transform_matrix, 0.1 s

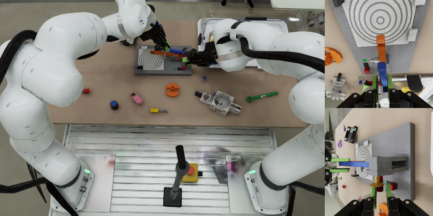R 474 -73 77, 26 72 -65, -1 -67 -74, 21. L 521 21 111, -1 -46 -89, 100 0 -1, 20. Camera -208 25 1051, 42 1 -91, 2 -100 0
right matrix: 0.966 -0.009 0.258 0.474 -0.197 -0.670 0.716 -0.073 0.166 -0.742 -0.649 0.077; gripper: 0.021
left matrix: -0.004 1.000 -0.011 0.521 0.888 -0.001 -0.460 0.021 -0.460 -0.011 -0.888 0.111; gripper: 0.020

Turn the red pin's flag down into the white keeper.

right matrix: 0.966 -0.006 0.258 0.475 -0.196 -0.666 0.719 -0.072 0.168 -0.746 -0.645 0.078; gripper: 0.027
left matrix: -0.004 1.000 -0.008 0.523 0.888 0.000 -0.460 0.020 -0.460 -0.009 -0.888 0.110; gripper: 0.027
